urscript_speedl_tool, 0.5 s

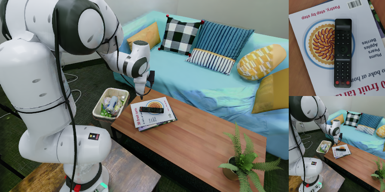R -19 669 647, 0 100 -1, -10 -1 -100, 65. Camera 887, -1 73 69, 100 1 0

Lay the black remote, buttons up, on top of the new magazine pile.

halt
